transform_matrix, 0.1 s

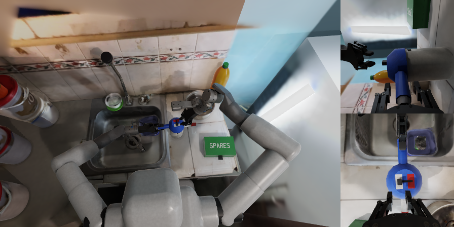R 427 -123 363, -3 50 -86, 100 6 0, 24. L 435 -9 280, 4 -100 0, 0 0 -100, 44. Camera 42 -45 1238, 45 -2 -89, -8 -100 -2
right matrix: -0.051 0.998 -0.029 0.427 0.862 0.059 0.503 -0.123 0.504 0.001 -0.864 0.363; gripper: 0.024
left matrix: -0.999 -0.003 0.041 0.435 -0.041 0.005 -0.999 -0.009 0.003 -1.000 -0.005 0.280; gripper: 0.044

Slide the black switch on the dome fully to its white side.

right gripper: 0.026
left gripper: 0.045
